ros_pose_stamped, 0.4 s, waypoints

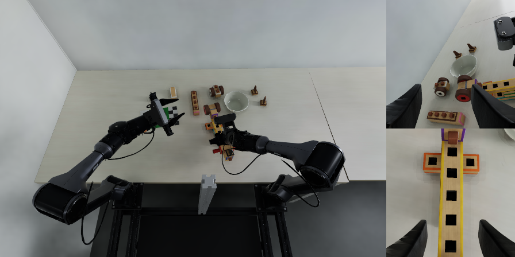R 247 -113 109, 50 13 -86, 27 -96 2, 51. L 269 85 296, 60 -76 -25, -74 -40 -54, 51. Camera -170 16 934, 48 1 -88, 2 -100 0
right_pose: {position: {x: 0.2471, y: -0.1128, z: 0.1085}, orientation: {x: -0.954, y: -0.134, z: -0.268, w: 0.029}}
right_gripper: {position: 0.0511}
left_pose: {position: {x: 0.2687, y: 0.0849, z: 0.2955}, orientation: {x: 0.580, y: -0.538, z: 0.603, w: 0.097}}
left_gripper: {position: 0.0510}

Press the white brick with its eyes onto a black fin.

right_pose: {position: {x: 0.2477, y: -0.1099, z: 0.1113}, orientation: {x: -0.953, y: -0.131, z: -0.271, w: 0.033}}
right_gripper: {position: 0.0515}
left_pose: {position: {x: 0.3561, y: 0.1903, z: 0.2832}, orientation: {x: 0.750, y: -0.281, z: 0.597, w: 0.048}}
left_gripper: {position: 0.0503}
